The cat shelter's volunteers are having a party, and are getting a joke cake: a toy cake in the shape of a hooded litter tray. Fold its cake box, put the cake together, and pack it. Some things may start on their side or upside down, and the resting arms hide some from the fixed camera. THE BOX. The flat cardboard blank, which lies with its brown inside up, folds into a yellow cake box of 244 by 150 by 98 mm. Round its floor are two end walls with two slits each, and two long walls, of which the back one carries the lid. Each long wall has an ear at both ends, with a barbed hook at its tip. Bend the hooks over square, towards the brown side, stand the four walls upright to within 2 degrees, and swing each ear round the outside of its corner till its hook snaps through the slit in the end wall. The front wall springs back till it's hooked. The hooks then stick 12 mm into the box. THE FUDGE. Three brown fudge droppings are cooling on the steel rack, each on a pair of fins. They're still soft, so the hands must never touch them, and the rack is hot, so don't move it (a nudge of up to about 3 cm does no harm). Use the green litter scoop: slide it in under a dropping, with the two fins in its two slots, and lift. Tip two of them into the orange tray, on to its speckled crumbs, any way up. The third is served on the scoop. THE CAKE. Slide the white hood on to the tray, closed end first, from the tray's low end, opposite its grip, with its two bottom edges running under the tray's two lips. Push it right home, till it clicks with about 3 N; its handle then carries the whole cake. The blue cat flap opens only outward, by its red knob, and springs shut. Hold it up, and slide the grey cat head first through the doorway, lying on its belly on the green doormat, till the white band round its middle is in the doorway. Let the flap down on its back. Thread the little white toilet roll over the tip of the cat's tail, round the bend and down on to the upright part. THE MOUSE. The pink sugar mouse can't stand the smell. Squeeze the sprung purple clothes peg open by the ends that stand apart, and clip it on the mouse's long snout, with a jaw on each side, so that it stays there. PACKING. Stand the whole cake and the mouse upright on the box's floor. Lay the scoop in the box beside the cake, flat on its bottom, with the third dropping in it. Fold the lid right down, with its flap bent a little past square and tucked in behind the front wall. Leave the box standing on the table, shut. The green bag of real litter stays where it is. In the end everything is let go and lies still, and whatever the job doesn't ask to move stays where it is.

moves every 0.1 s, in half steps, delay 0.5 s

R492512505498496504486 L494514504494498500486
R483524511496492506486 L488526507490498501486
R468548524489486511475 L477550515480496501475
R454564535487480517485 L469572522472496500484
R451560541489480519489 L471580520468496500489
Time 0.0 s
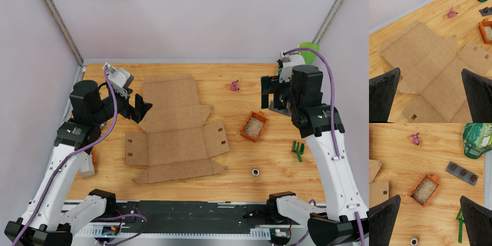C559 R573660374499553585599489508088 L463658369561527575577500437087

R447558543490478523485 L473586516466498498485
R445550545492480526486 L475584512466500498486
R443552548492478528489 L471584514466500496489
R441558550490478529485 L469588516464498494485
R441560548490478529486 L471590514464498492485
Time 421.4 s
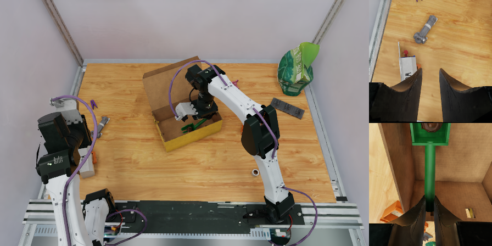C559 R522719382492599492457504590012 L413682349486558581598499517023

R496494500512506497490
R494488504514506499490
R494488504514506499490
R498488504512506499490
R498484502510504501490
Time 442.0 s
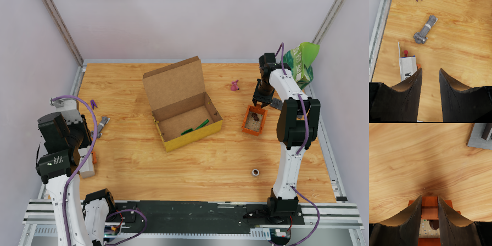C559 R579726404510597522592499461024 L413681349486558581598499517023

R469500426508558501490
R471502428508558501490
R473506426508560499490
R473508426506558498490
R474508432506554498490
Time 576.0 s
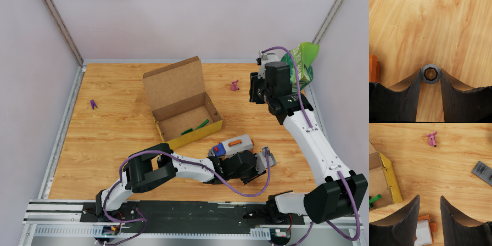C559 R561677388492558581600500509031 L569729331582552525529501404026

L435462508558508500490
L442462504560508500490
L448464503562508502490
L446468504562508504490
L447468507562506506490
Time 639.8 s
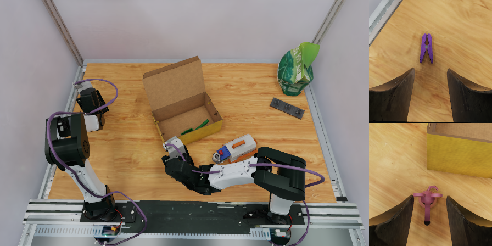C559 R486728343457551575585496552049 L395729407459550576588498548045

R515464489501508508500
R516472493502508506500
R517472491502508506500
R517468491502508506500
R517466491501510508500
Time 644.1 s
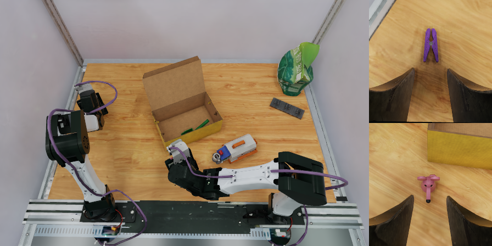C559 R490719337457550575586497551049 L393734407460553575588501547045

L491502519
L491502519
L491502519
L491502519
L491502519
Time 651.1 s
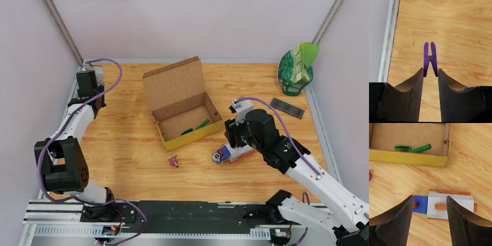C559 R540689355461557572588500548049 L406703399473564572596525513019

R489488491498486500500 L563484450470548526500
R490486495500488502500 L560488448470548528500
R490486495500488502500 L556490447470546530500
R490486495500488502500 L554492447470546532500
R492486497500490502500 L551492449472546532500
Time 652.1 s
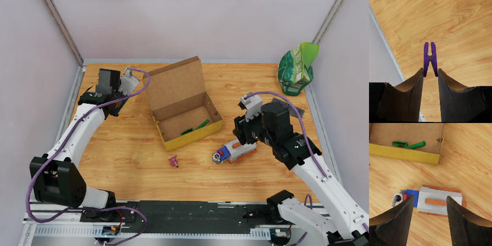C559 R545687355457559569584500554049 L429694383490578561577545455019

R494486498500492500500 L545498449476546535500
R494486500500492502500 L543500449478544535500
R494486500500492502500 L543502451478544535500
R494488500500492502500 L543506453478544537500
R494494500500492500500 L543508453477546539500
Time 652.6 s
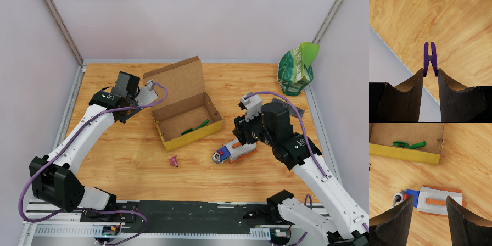C559 R545687355456559568584500554049 L441692375493584554553549431019

R496494500500494500500 L543512455477546539500
R496494500500494500500 L543520455477546541500
R496494500 L541524457477544543500
R496494500 L541524457479546543500
R496494500 L543522459481546543500
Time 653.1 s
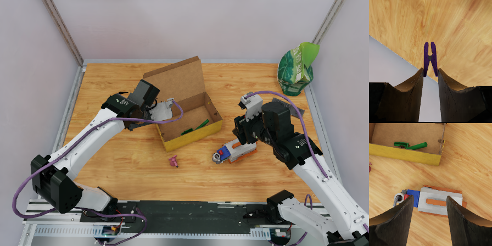C559 R545686355455558568584500555049 L451690366494587549523549416019

R496494500 L543522459481546543500
R496494500 L543524459483546545500
R498496500 L541526459483546545500
L539530456485546545500
L539530458485546545500
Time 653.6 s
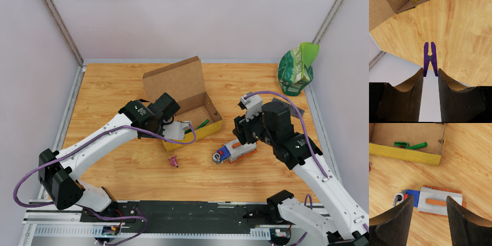C559 R545686355455558568583499555049 L463691357492590543485542410019

L541532461487546545500
L543534461487546545500
L543542461489548547500
L539546460491546546500
L524538473493534540500
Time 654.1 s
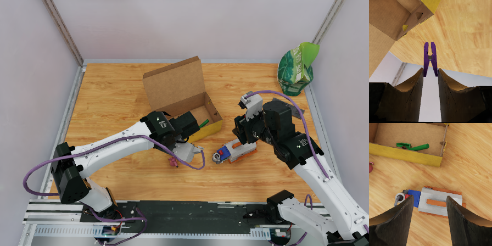C559 R544684355454557567582499557049 L473694350488590541456532416019

L515540479494528536500
L509540485494524532500
L509542485496522532500
L509544483496522530500
L505544486496518528500
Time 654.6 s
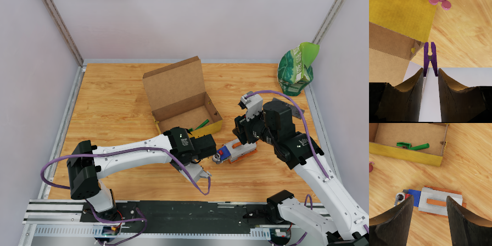C559 R544684355453558567582500557049 L483700342484590541430519431019

L497538490496514526500
L493536491496512526500
L491538491496512526500
L491542489496512526500
L491544489496512526500
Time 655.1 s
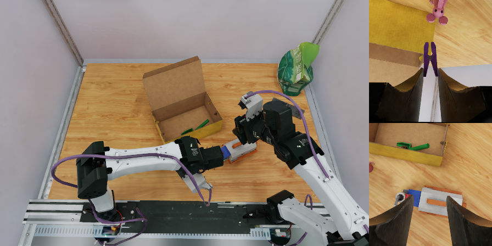C559 R544684355453557567582500557049 L489704339482589542420512441019

L491542489496510526500
L491536491498508524500
L486530493498508524500
L484526495499506522500
L482526495499506522500
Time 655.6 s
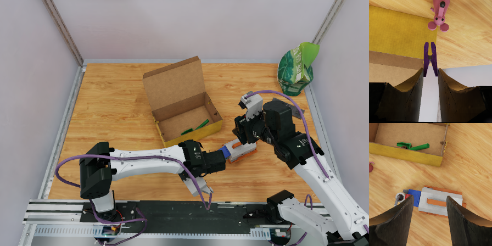C559 R544684355453557567582500557049 L490706338482589542417510444019

L480526495497504522500
L480526495497504522500
L480524495497504522500
L480526495497504522500
L480524495497504522500
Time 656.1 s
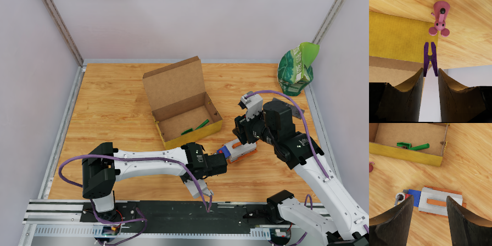C559 R544684355453557567582500557049 L491708338482589543416509446019

L480524495497504522500
L480526495497504522500
L480524495497504522500
L480526495497504522500
L480524495497504522500
L480524495497504522500
L480524495497504522500
L480526495497504522500
L480524495497504522500
L480522495497504522500
L482518495499504518500
L482516495499504518500
L482516495499504518500
L484516495499504518500
L484516495499504518500
L482516495497504518500
L482514495497504518500
L484514495497504516500
L482514495497502516500
L482514495499502516500
L482514495499502516500
L482514495497502516500
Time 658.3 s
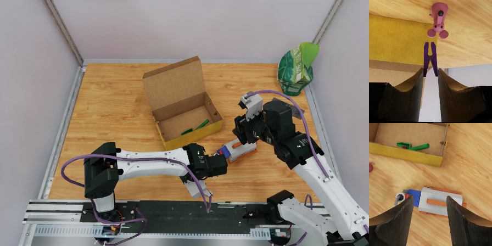C559 R544684355453557567582500557049 L491709338480588543416507447019

L482514495497502516500
L482514495497502516500
L482514493497502516500
L482514493497502516500
L484514495499502516500
L484512495499502514500
L484512495499502514500
L484510495499502514500
L486510495499502514500
L486510495499502514500
L486510495499502514500
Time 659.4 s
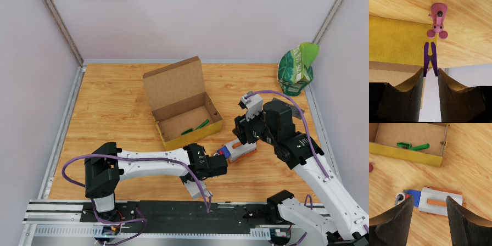C559 R544684355453557567582500557049 L491709338479588543416506447019

L486508495499502512500
L484508495499502512500
L486506495499502510500
L488506497499502510500
L488504497499500508500
L490504497499500508500
L490508497499500508500
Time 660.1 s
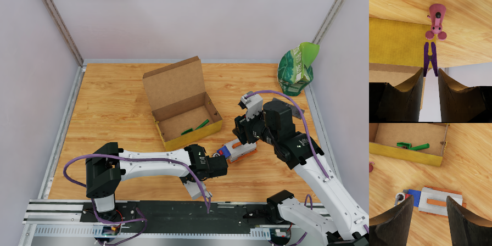C559 R544684355453557567582500557049 L490710338478588543415505447019

L490512497499502508500
L490524497499502508500
L490530497499502508500
L496528498
L502526498
L504524500
L502526498
L502526500
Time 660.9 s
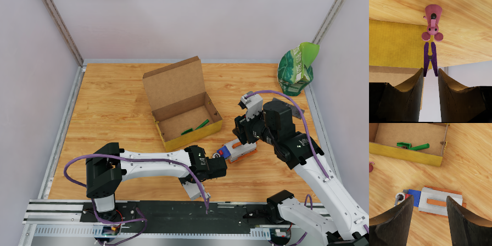C559 R544684355453557567582500557049 L488712337476587542415502447019

L502524500
L502522500
L502518500500502502480
L500514500500502502480
L500510500500502502488
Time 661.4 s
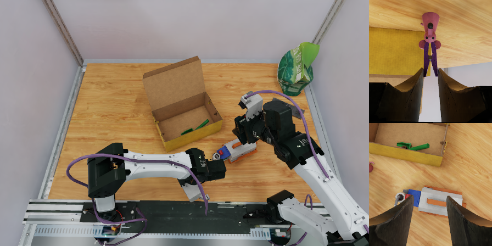C559 R544684355453557567582500557049 L488715337475587542415501448019

L500508498500502502490
L500508498500502504490
L498508498500502504490
L498506500
L498506500
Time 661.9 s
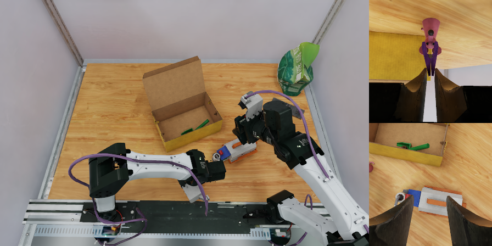C559 R544684355453557567582500557049 L489717337476587542415502448010

L498506500
L498506500
L498506500
L498506500
L498506500
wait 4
L502502498
L502504498
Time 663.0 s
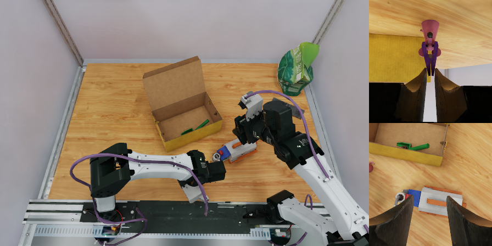C559 R544684355453557567582500557049 L488718337475587542414500448010

L502508498
L502512498
L502514498
L502516498
L504516498
L504516498
L504512498
L504508498
L502504498
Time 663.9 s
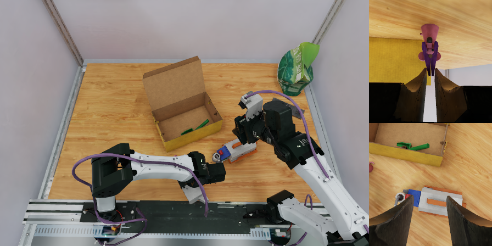C559 R544684355453557567582500557049 L489720337474587542414499449010

hold
hold
hold
hold
hold
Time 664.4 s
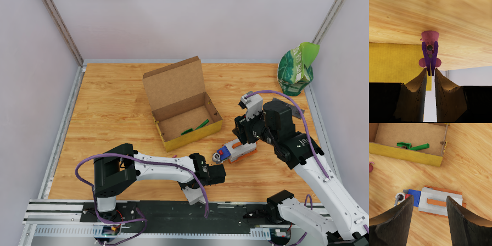C559 R544684355453557567582500557049 L489722336474587542414499449010

L500500500500498498514
L500500500500498498505
hold
L500500500500498498495
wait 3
L500500500500498498514
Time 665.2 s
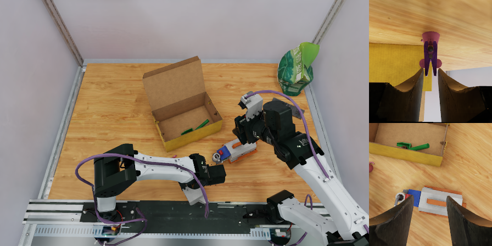C559 R544684355453557567582500557049 L489723336475587543414500449017

L500500500500498500514
L500500500500498500511
hold
hold
hold
hold
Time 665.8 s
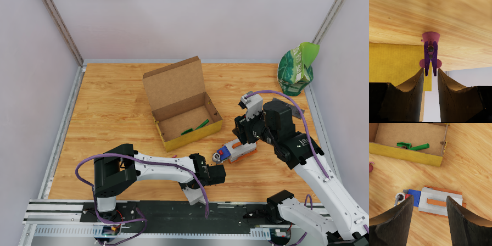C559 R544684355453557567582500557049 L489723336475587543414500449023

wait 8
R508500503500504500500 L502488498
R518498503500510500500 L502480496
R542496507500522500500 L505462492
R560496508498532500500 L507448486
R578496507498544500500 L507434482
R586492506498548502500 L505428480
R586492506498550502500 L495446486498496496500
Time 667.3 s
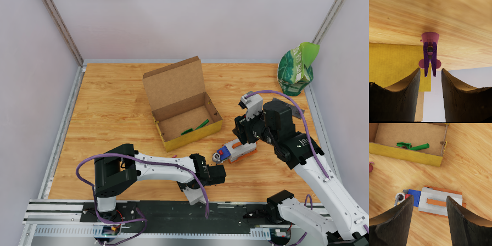C559 R545684355454557568583500556049 L489722336474587542415500448029

R584492505498548502500 L489466491496490494500
R566494502498538502500 L484482497495480486500
R550492501498530502500 L488488499493470478500
R528492498500518502500 L492488503494460470500
R514492497500512502500 L493488508492454463500
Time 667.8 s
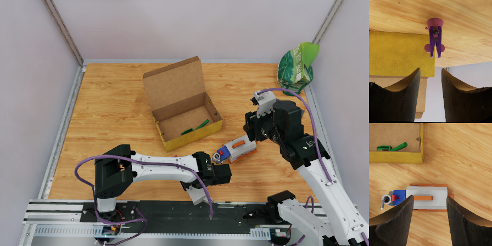C559 R556683358468558575592499539049 L492714335475587543414501448029

R506496496500508502500 L495488508492452461500
R504496496500506502500 L500490506493450457500
R504496496 L506492504495450456500
R502494496 L510492505495450456500
R502494496 L512492505495450456500
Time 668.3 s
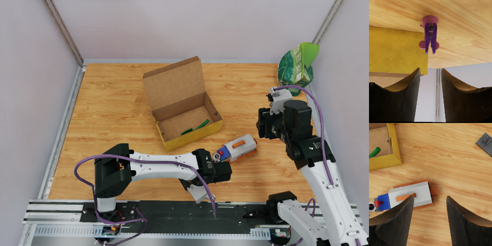C559 R567683359484558580598499520049 L490714335473588538421503438029

R502494496 L512494507495450456500
R502494496 L514492507495448454500
R502494496 L513492509495448454500
R502494496 L514494507495448454500
R502496498 L514496507495450456500
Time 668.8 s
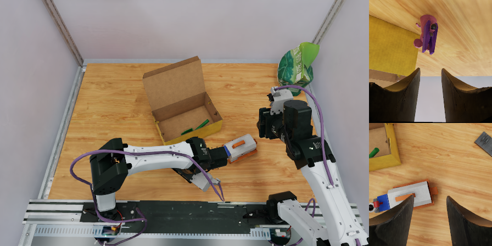C559 R567683359485559580598499519049 L487714337477593528446512417029

L512498505495450456500
L510502505493450457500
L510504505493450457500
L512502507493450457500
L514502507493450457500
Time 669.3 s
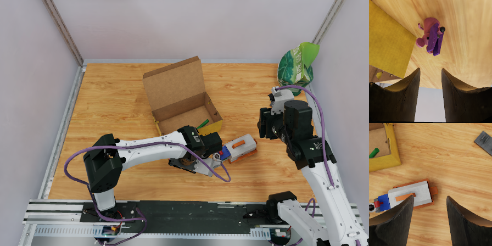C559 R567682358486558580598500518049 L487715339486597521473516405029

L514500507493450457500
L516500507493450457500
L515500509493450455500
L517498509493452455500
L519496509495454458500
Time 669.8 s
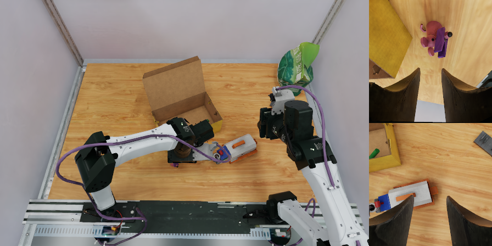C559 R567682358486558580598500518049 L485716341497599515508515401029

L521494509496464462500
L524494508498472466500
L524492506500484472500
L522490505502490476500
L522490505503496480500
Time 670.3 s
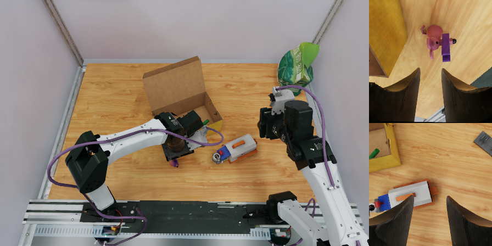C559 R567682358486558580598500518049 L483717342509599511539507408029

L518490505503498482500
L516490505505498484500
L514490505505498484500
L514490505505498484500
L514490505505498484500
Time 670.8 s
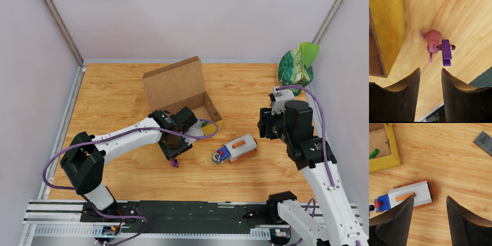C559 R567682358486558580598500518049 L485718343515598510550502413029

L514488505505500484500
L514488505505500484500
L514488505505500484500
L514488505505500484500
L514490505505500484500
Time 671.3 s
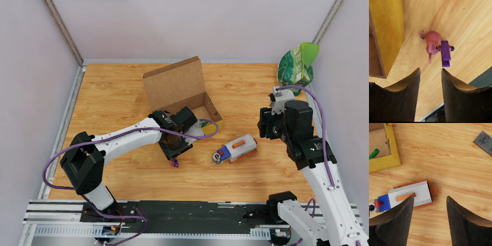C559 R567682358486558580598500518049 L485718342516598510550501413029

L514490507503500486500
L512492507503500490500
L510498505500500494500
L508498505
L508498505
L508498505
L508498505
L508498505
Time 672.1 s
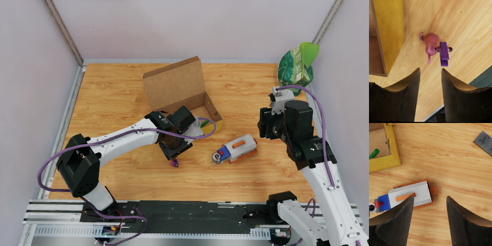C559 R567682358486558580598500518049 L485717343520597512550500414029

L508500505
L506500504
L504500504
hold
hold
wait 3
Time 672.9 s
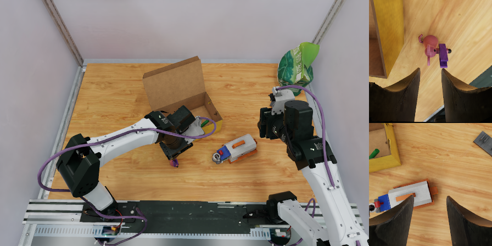C559 R567682358486558580598500518049 L486717343522597512550499414029

L504506502
L506510504
L511520509
L513528511
L511532509
L510536507498500502500
L508534505
L506534504
L500532500
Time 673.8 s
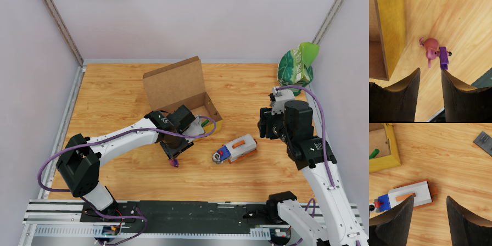C559 R567682358486558580598500518049 L487717344523596513551500414029

L498536500496500506500
L494542498495500508500
L492542497493500510500
L488544495493500512500
L488538497495500510500
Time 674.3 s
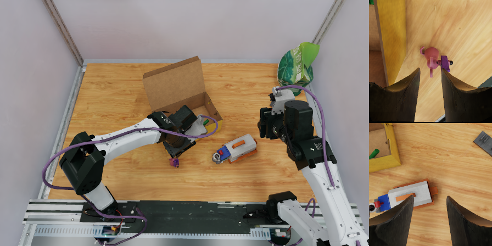C559 R567682358486558580598500518049 L490719346526596514550499414029

L490526499497500508500
L492520499500500506500
L492518499500500506500
L492518499500500506500
L492518499498500506500
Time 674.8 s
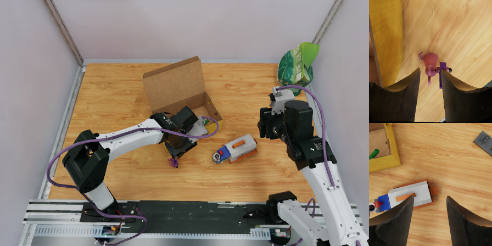C559 R567682358486558580598500518049 L491722346526596512550498414029

L492516499497500508500
L490516499497500508500
L492516497497500508500
L492516497498500506500
L492516497497500508500
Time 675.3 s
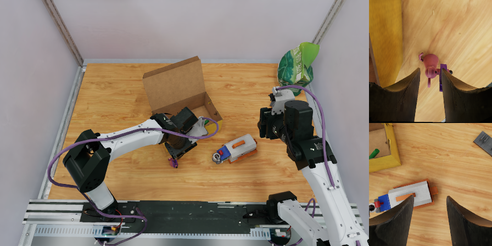C559 R567682358486558580598500518049 L491723346526596513550498414029

L492516499497500508500
L492516499497500508500
L492516497497500508500
L492516499500500506500
L492516499500500506500
L490518497500500506500
L488520497497500508500
L486522497497500508500
L486522497500500506500
L486522497500500506500
L486520497498500506500
L490512499500500506500
L492510501
L494510500
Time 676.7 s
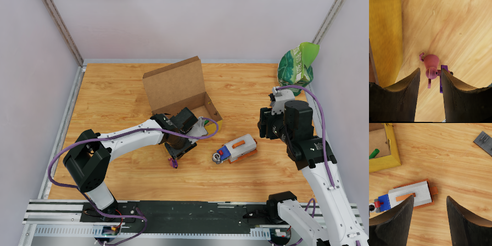C559 R567682358486558580598500517049 L491724346526596513551498414029

L494510500
L494510500
L494510500
L494510500
L494510500
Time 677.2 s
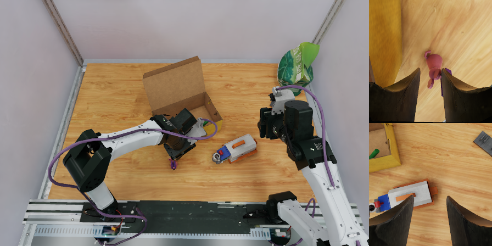C559 R567682358486558580598500517049 L490725346525596512551498414029

L494510500
L494510498
L494508498
L496506498
hold
hold
L498502500500502502470
L498502500500502502470
L498502500500502502481
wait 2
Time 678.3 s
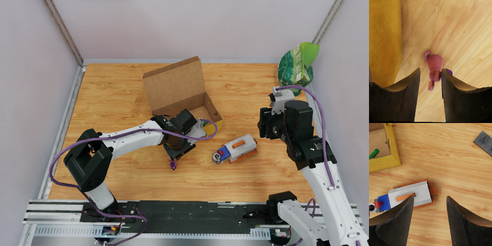C559 R567682358486558580598500517049 L489726346524596512551498414029

hold
hold
hold
L498496498
L498494498
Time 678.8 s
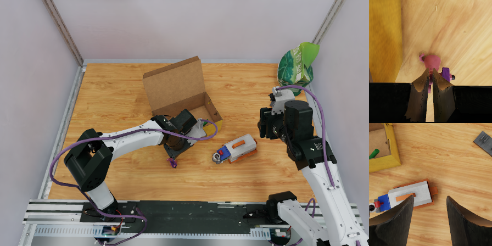C559 R567682358486558580598500517049 L489726346524596512550498414004

L498486498
L498478498
L498474498
L502470500
L508470505
L508474507
L508478507
L508478507
L510478507502498494497
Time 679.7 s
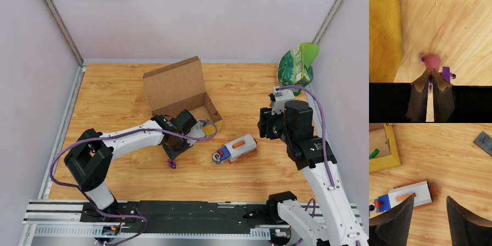C559 R567682358486558580598500517049 L488726345521597511550498414003

L510478507502498494497
L510478507502498494497
L510478505502500494497
L512478505502500494497
L512478505502500494497
